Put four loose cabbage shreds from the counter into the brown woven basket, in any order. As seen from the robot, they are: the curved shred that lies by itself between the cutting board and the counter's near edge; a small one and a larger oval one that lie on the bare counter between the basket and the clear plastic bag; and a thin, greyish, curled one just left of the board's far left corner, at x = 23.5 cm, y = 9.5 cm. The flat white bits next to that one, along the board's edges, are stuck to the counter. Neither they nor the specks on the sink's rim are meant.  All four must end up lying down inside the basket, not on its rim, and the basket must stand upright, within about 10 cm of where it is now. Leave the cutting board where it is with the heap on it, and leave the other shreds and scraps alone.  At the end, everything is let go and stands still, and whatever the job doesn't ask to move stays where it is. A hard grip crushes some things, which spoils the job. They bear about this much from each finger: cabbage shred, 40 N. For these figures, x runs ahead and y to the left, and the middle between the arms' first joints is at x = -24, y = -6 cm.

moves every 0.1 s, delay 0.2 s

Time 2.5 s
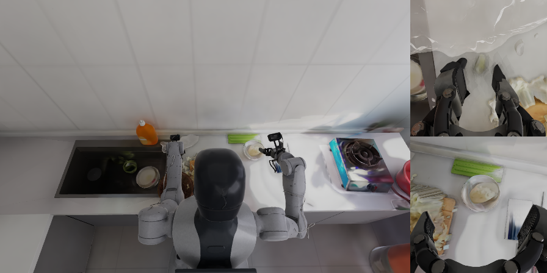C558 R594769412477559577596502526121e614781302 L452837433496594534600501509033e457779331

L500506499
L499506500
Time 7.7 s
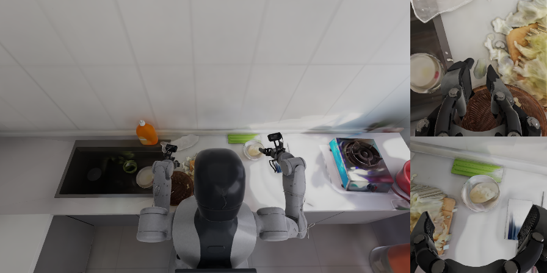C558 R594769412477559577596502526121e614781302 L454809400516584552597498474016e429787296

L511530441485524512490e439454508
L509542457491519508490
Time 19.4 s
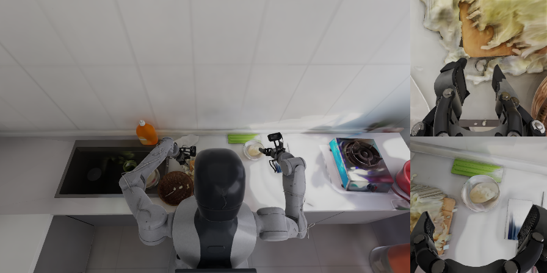C558 R594769412477559577596502526121e614781302 L472831411543590501501501400033e410748344

L493513501501506503500
L495519501
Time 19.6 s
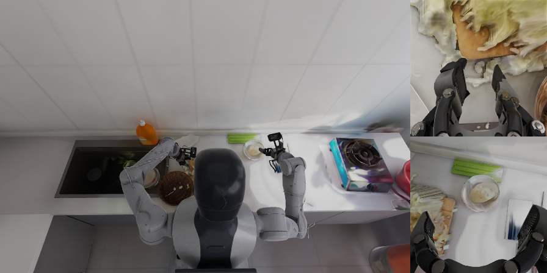C558 R594769412477559577596502526121e614781302 L471832411543590498494500400033e411743347

L498519499
L500516499e509498506
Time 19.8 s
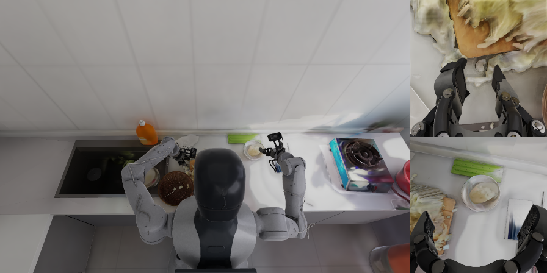C558 R594769412477559577596502526121e614781302 L470835411541591498492501400033e412742349

L500511500e508493507
L497507500
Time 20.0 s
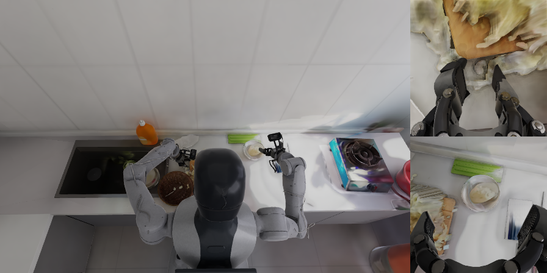C558 R594769412477559577596502526121e614781302 L471839411542591498493501400033e414743350

L499503500500500501476
L499503499500500501476
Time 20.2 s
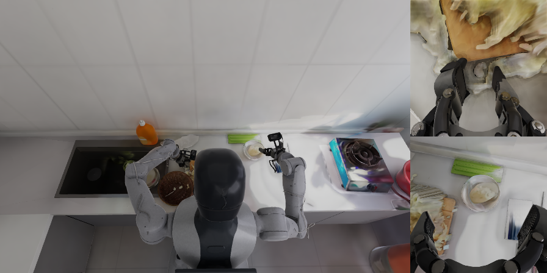C558 R594769412477559577596502526121e614781302 L471839411542591498492501400033e415742351

L499503497499501501484
L499503497499501501495
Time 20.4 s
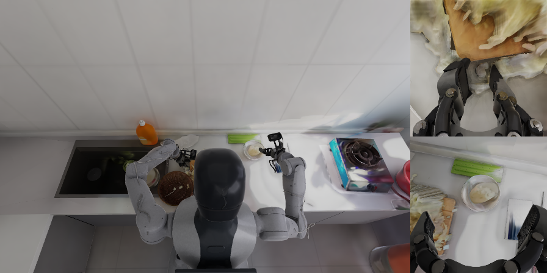C558 R594769412477559577596502526121e614781302 L470840412542591498493502400013e415742351

L499503497499501501495
L499503498499501501495
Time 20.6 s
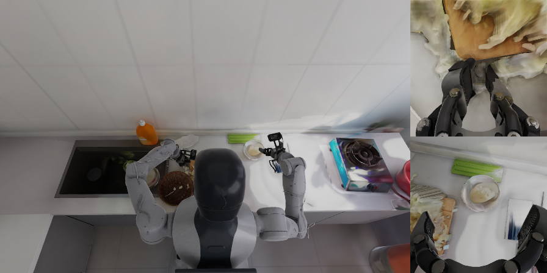C558 R594769412477559577596502526121e614781302 L470840412542591498493501400013e415742351

L499494498500500500504
L499486497
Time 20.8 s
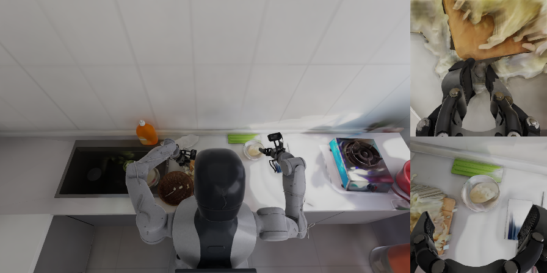C558 R594769412477559577596502526121e614781302 L470840412541591497492501400013e415742351

L499472500
L501463502e490471502
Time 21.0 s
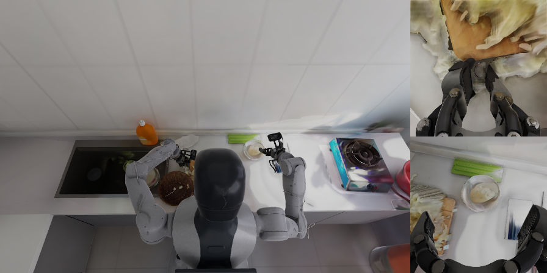C558 R594769412477559577596502526121e614781302 L470838410541591497493500400013e414740350

L501466501e492471503
L496475499
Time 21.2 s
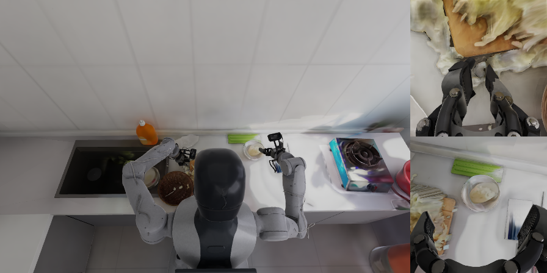C558 R594769412477559577596502526121e614781302 L471830411543590497493500400013e411736350

L496488499
L499496500
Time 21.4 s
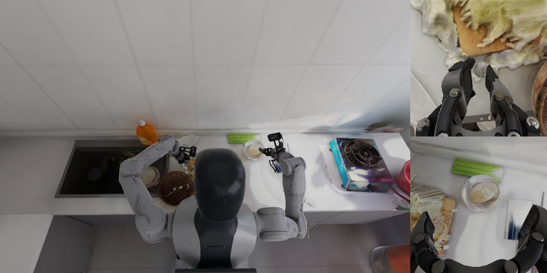C558 R594769412477559577596502526121e614781302 L470825410542591498493501400013e410731350

hold
hold
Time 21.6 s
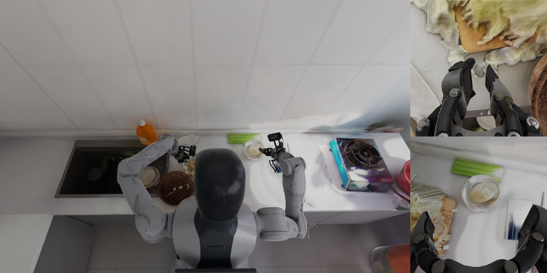C558 R594769412477559577596502526121e614781302 L470824411542591498493501400013e409730350

L498490492500501501500
L497481484500502501500
L494471468500505502500
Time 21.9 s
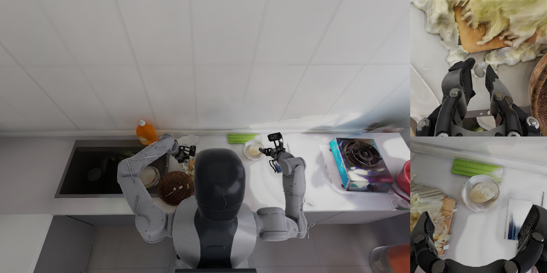C558 R594769412477559577596502526121e614781302 L470823409541591497492500400013e408729349

L491467453501506502500
L491477442501508502500
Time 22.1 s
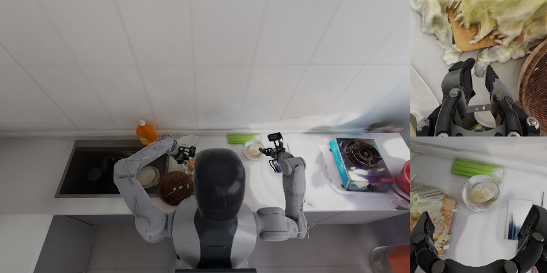C558 R594769412477559577596502526121e614781302 L469818403540592496489500401013e403725346

L490490435501509503500e469485465
L489500431500509503500
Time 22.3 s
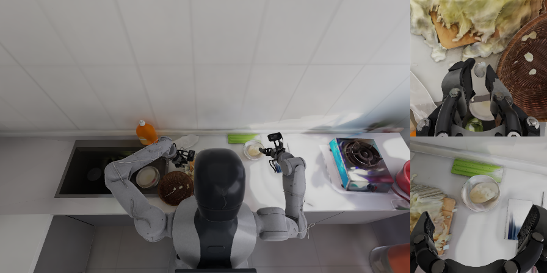C558 R594769412477559577596502526121e614781302 L467812392538592495484501401013e396721340

L488504431500509503500
L490523442501508502500
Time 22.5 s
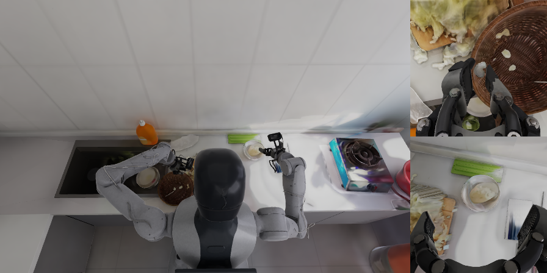C558 R594769412477559577596502526121e614781302 L465812377535593493477501403013e390719332

L493540452500507502500
L496548467498503501500
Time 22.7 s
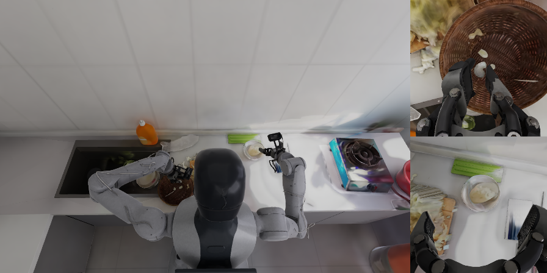C558 R594769412477559577596502526121e614781302 L463816366533594493471502404013e387720327

L499548481498501500500
L498537491
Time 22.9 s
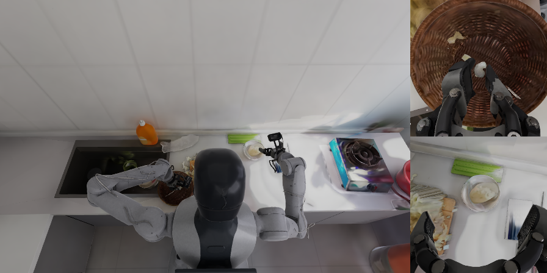C558 R594769412477559577596502526121e614781302 L462826359532594491469502405013e386723326

L499527493
L500514497500500500514
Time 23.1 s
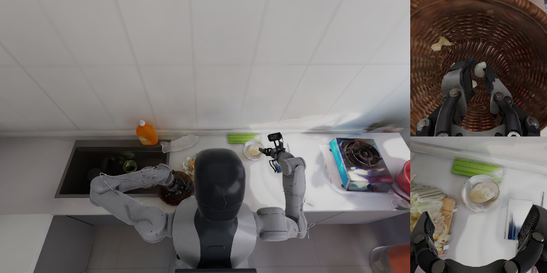C558 R594769412477559577596502526121e614781302 L461834357532594490468501405013e387726327

L499506498500500500512
L500501500500500500508
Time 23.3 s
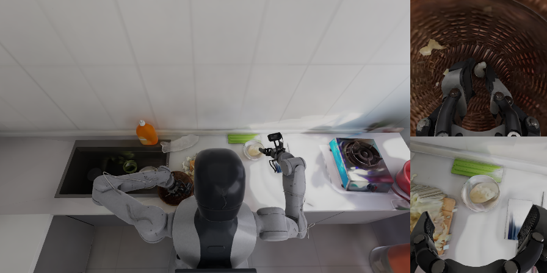C558 R594769412477559577596502526121e614781302 L461837356532594490468501405016e388728328

hold
hold
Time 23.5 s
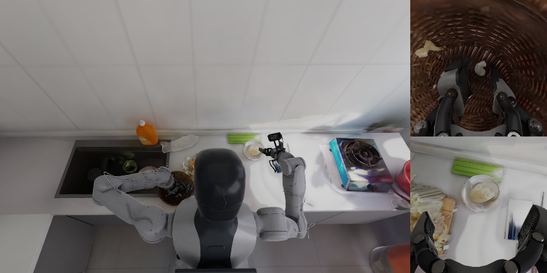C558 R594769412477559577596502526121e614781302 L461837356532594490468501405024e388728328

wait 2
L501490500
L502479499
L508459500501501500500
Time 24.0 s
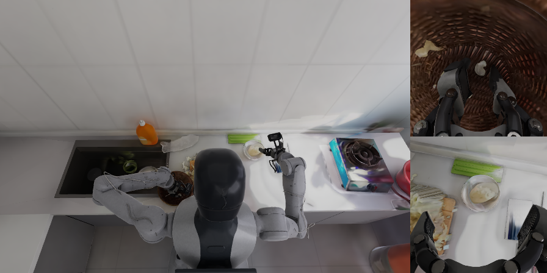C558 R594769412477559577596502526121e614781302 L461836356531594489469500405024e388727328

L513445501502502501500
L531447499503505501500
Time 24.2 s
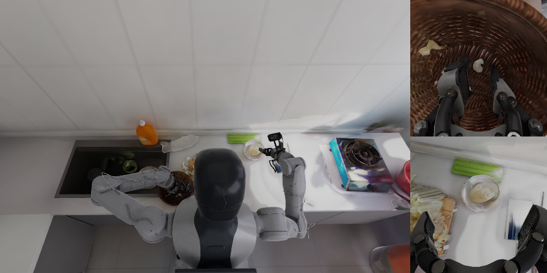C558 R594769412477559577596502526121e614781302 L462829355531595489469499405024e387725326

L545457495503506502500
L558475491503508503500
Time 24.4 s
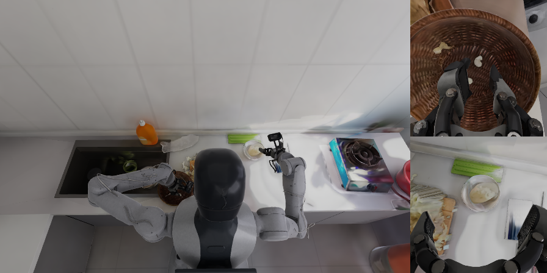C558 R594769412477559577596502526121e614781302 L467819355529595489467500406024e387721328

L563489490503509503500
L564496486502509503506e551512550
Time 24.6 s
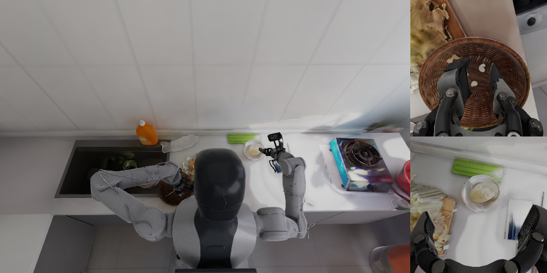C558 R594769412477559577596502526121e614781302 L478813353526596490463501407024e393720336

L564498487502509503506e557517545
L566499486502508503500
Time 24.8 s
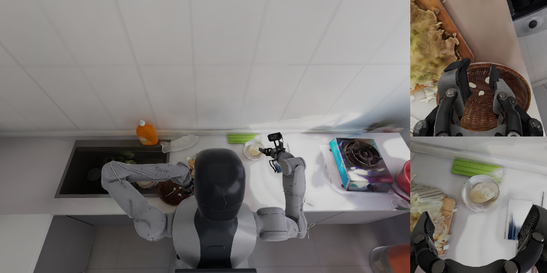C558 R594769412477559577596502526121e614781302 L491812351522597490458501409026e403721346

L566500487502507503500
L561511488501507502500
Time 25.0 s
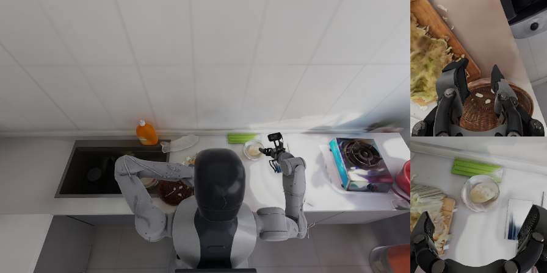C558 R594769412477559577596502526121e614781302 L504813348519598490453501412029e416724354

L555523489501506502500e561531512
L535533492501503502500e540535503
